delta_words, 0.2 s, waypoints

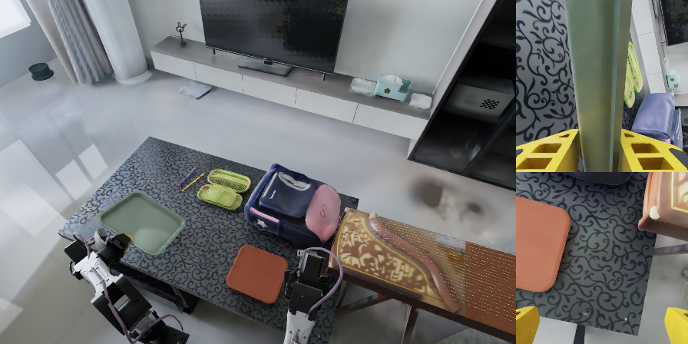R 155 934 350, 17 85 49, 98 -11 -16, 82. L -505 1022 540, 33 46 83, 47 -84 28, 22. Camera 1214, 0 75 66, 100 0 0

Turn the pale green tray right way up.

R left 16 down 20 near 4 ccw 5 tipright 8 close 6 L right 26 down 7 tipaway 1 cw 9 tipright 3 close 22
